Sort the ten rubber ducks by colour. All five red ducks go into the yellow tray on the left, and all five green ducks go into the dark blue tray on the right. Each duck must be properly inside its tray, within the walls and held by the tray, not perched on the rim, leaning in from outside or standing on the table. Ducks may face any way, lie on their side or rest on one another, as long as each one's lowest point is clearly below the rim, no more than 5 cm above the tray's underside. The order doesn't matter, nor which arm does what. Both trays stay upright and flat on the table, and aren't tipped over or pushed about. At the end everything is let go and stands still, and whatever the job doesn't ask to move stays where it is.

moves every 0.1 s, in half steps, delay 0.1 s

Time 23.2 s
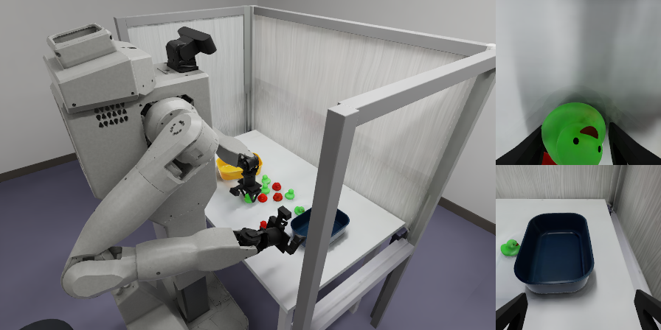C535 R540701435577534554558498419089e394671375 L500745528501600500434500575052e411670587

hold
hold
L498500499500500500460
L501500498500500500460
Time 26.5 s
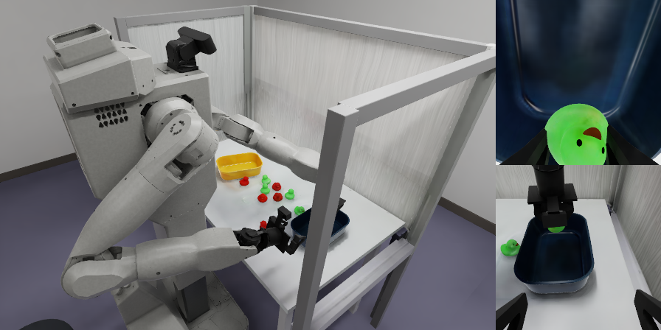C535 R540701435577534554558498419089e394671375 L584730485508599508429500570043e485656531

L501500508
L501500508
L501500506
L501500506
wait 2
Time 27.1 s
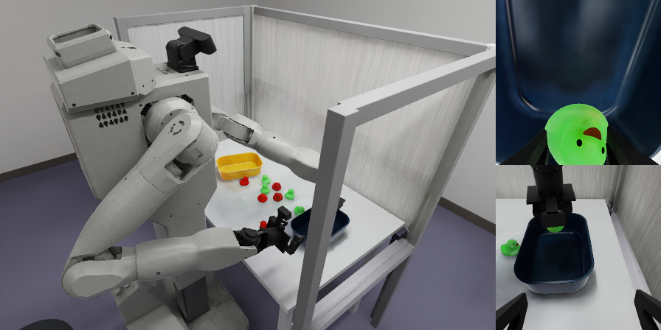C535 R540701435577534554558498419089e394671375 L584731486508599508429500570043e485656532

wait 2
L500518500501498498490
L500536503
L498556503
L496564495
L497546488
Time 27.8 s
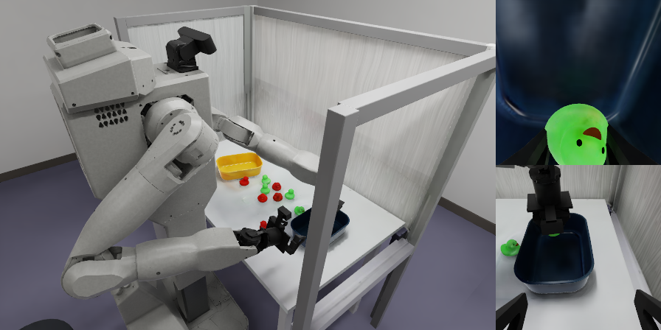C535 R540701435577534554558498419089e394671375 L585738489510599509428500569043e484658530

L498528486
L500510490500500500515
L501502491500500500515e495510486
L499484492500500500513e496508499
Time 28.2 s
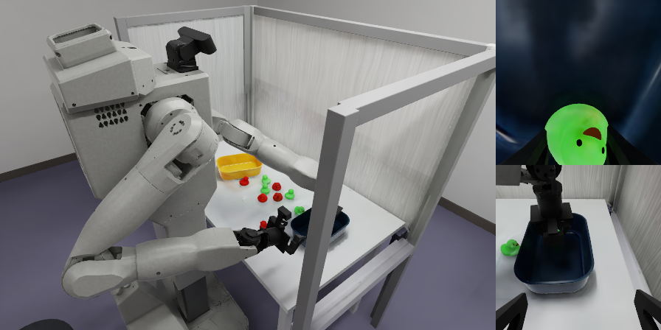C535 R540701435577534554558498419089e394671375 L585743489509599510428500569048e484660527

L494474488
L491440491
L490412500
L479406532497494500505
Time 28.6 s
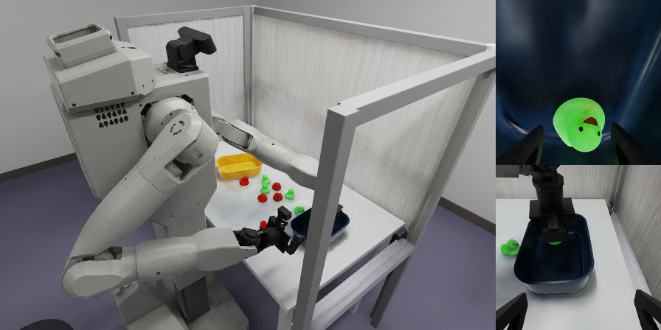C535 R540701435577534554558498419089e394671375 L582736486508599509429499570056e483660530

L467418560497490500505
L439458594495488504500
L426486617496484505500
L413504627495482506500e423508624
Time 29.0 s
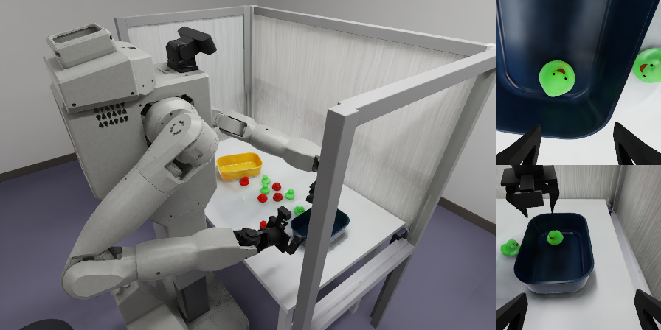C535 R540701435577534554558498419089e394671375 L576721496509599507425502566060e478658546

L406508630494482508500e414504623
L405504629493482507500e409500619
L403502635493482507500e402498615
L410522625493482507500e405502597
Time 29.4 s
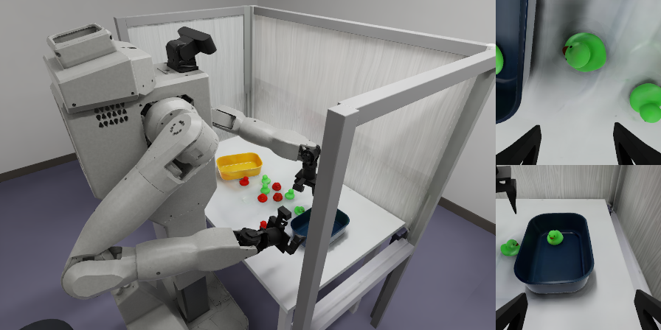C535 R540701435577534554558498419089e394671375 L563722515505600504420501559060e465659565

L417540615494484505500e411506579
L436556582496488505500e432510550
L458558548498492506500
L482542504
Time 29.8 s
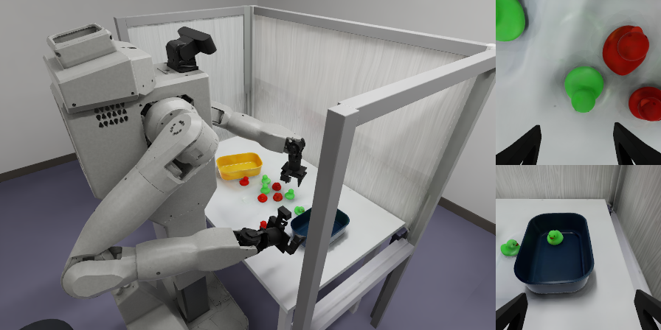C535 R540701435577534554558498419089e394671375 L550729535501600502414500551060e452660578

L498522486
L501510488
L501504491
L500500493
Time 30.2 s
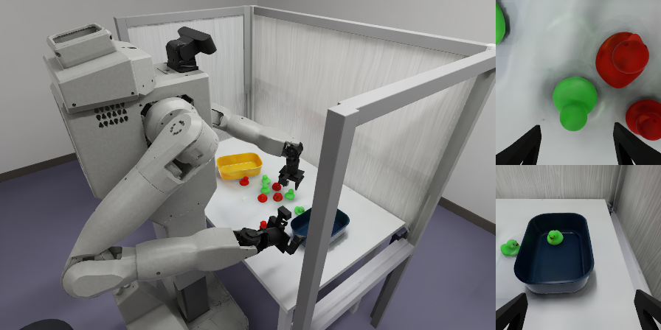C535 R540701435577534554558498419089e394671375 L549733535500600501414500551060e451661577

L500502493
L500502493
L499502494
hold
hold
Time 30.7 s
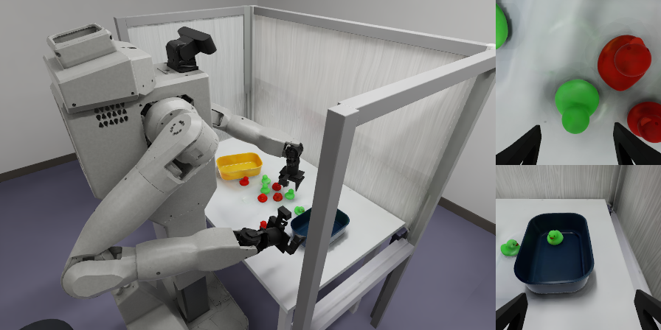C535 R540701435577534554558498419089e394671375 L549733534500600501414500551060e451662577

hold
L500518500
L500536500498502499500
L498554499
L494564498
L496550499
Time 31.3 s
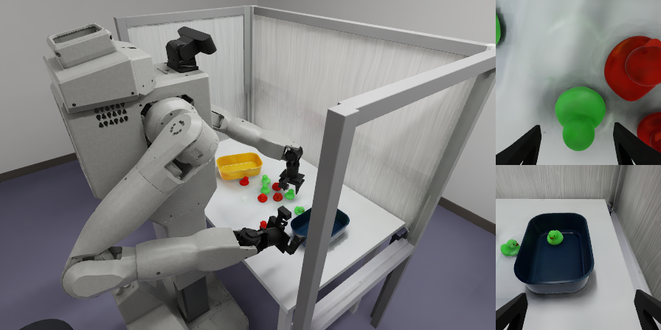C535 R540701435577534554558498419089e394671375 L549740534501600500414501552060e451663575

L498530496
L501510498
L504500501
L503498502501500498492
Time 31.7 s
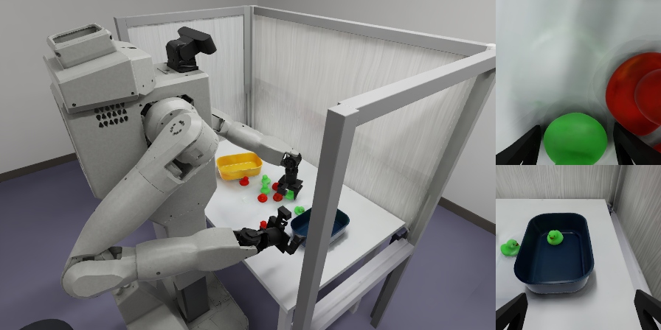C535 R540701435577534554558498419089e394671375 L548746533500600500414500552060e450666573

L502498504501500498492
L502498501500500500495
L500500503
hold
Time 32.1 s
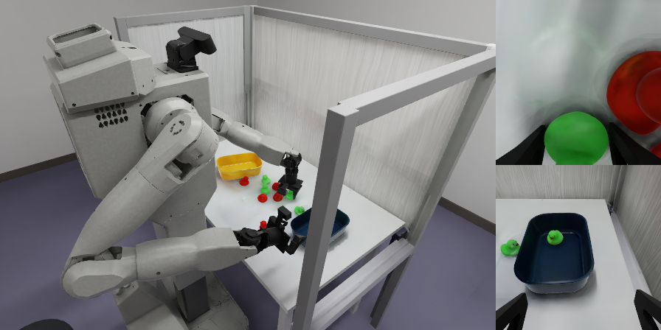C535 R540701435577534554558498419089e394671375 L548746534500600500415500552051e450666573

hold
L500500500500500500460
L500500500500500500460
L500500500500500500465
L500500500500500500465
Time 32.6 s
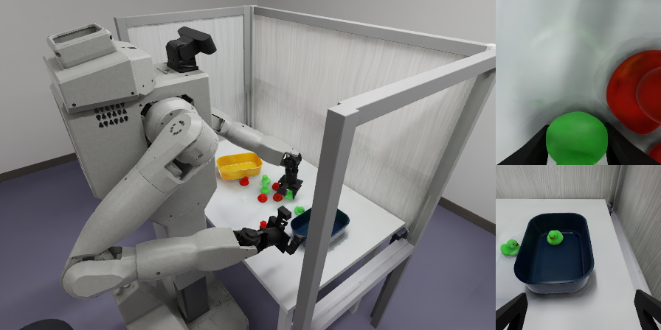C535 R540701435577534554558498419089e394671375 L548746534500600500415500552045e450666573

L500500500500500500465
L500484500
L500470500
L505432494
L509402491
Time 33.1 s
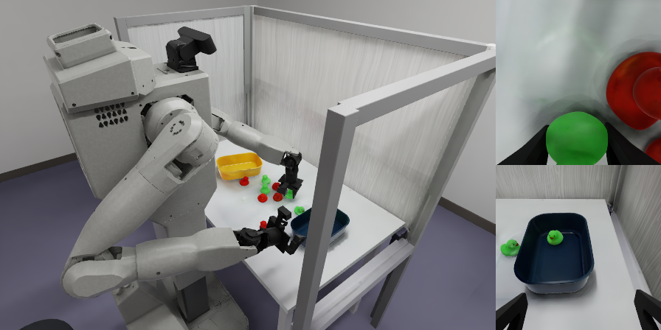C535 R540701435577534554558498419089e394671375 L548743533500600500415500553045e451665574

L523392465503504500490
L534400436504508501490
L543430396503512502490
L550454363500516503490
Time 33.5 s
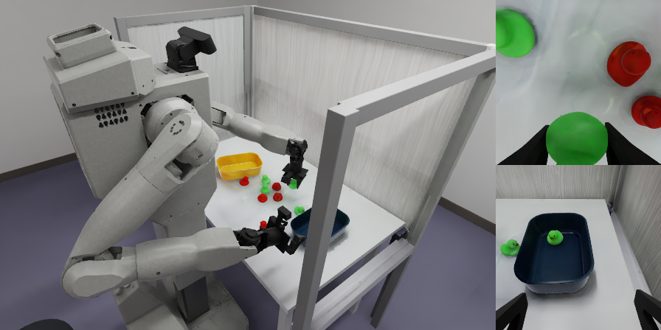C535 R540701435577534554558498419089e394671375 L552725527499600502416498554045e457659573

L550478356502518504490
L545494362503516507490e590478410
L548498369504514505490e588470406
L555490369505514504490
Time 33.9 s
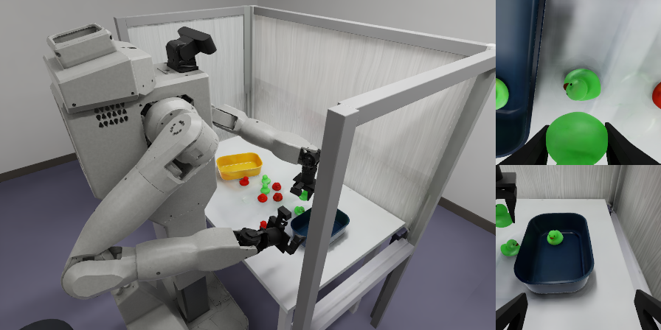C535 R540701435577534554558498419089e394671375 L559722501495600504422493562045e472657558

L552502380503514502490e570482390
L543526386503514502490e556494388
L525544414503510502490e535506407
L513548441502506501490
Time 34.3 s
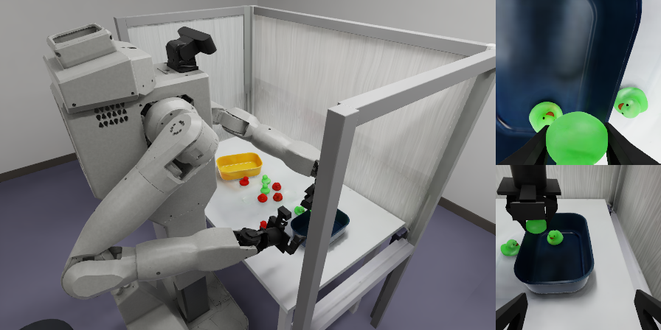C535 R540701435577534554558498419089e394671375 L568724483494600507427491568045e483654541

L503540472
L498528499
L500514507
L500506503
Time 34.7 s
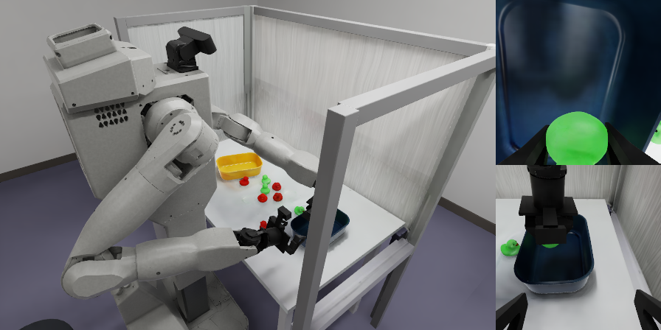C535 R540701435577534554558498419089e394671375 L569730477493599507428490569045e485656533

hold
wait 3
L498520503
L496538502499502502490
L495554504
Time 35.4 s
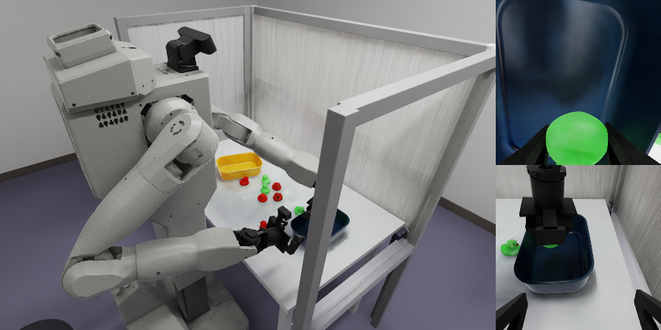C535 R540701435577534554558498419089e394671375 L570732478494600507428491569045e484657533

L493562500
L493546493e485532469
L494530491e486530472
L494516488499500502514
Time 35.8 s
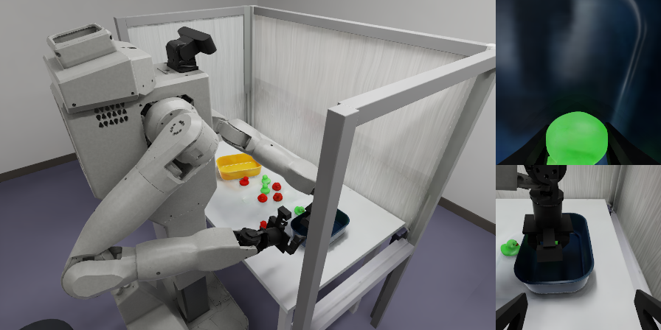C535 R540701435577534554558498419089e394671375 L569742479494600507429490570045e483661529

L495506494500500503513
L501480496500500500512
L502462497
L505428496
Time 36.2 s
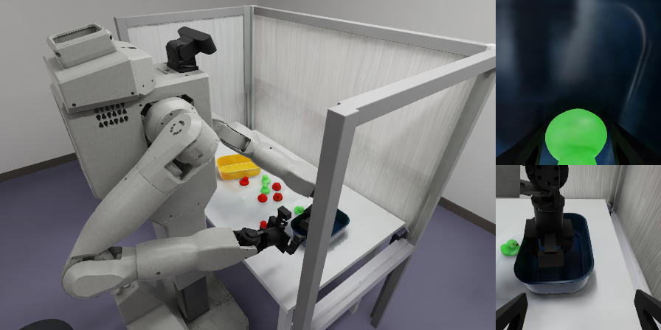C535 R540701435577534554558498419089e394671375 L568743478492599507429490570056e482663528

L510400503
L496410526500496497505
L480432548500492497505
L450470590498484499500
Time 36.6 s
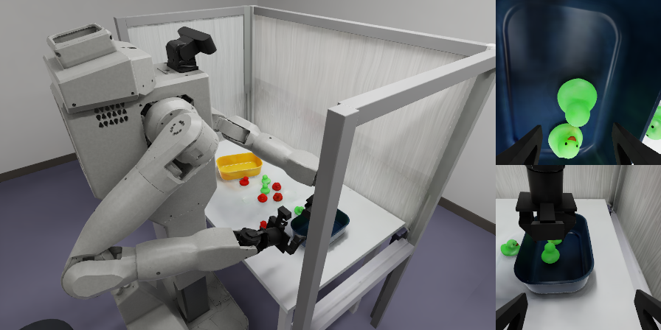C535 R540701435577534554558498419089e394671375 L568726477494600506429492570059e482659535

L431496620497480498500e436496639
L415506638498476496500e418494655
L405504651498474496500e401490661
L401494658496472492500e387486660
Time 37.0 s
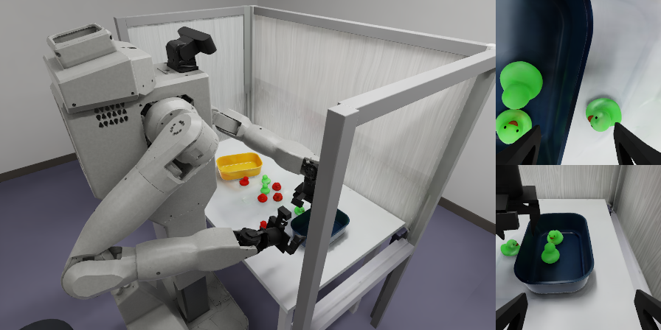C535 R540701435577534554558498419089e394671375 L557726493494600504422493562060e473659554

L394492668496472492500e368484662
L389504671496470492500e357486653
L383514675496470492500e347488644
L395534656496472495500e358496615
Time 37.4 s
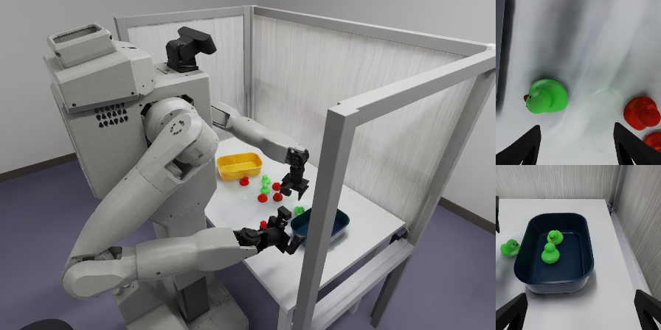C535 R540701435577534554558498419089e394671375 L547726511497600502416497554060e460658571

L406552634496476495500e371504590
L426552595497482498500e405510557
L451546558500488500500e439512530
L476524520
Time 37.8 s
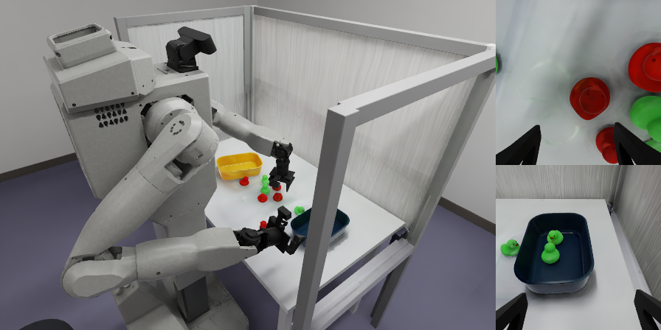C535 R540701435577534554558498419089e394671375 L535732530500600500410500543060e444658584

L499502492
L505494486
L505494494
L502496497
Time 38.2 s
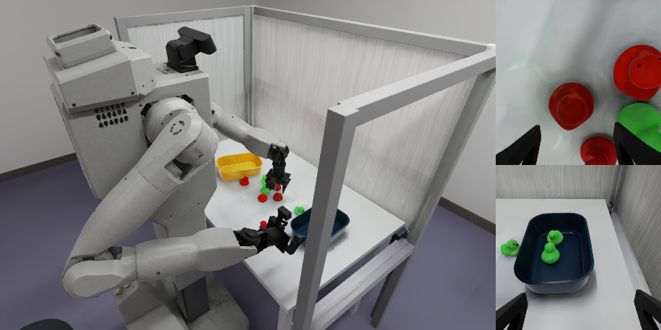C535 R540701435577534554558498419089e394671375 L532735531499600500410499543060e441660585

L504496498
L503496500
L503496500
hold
hold
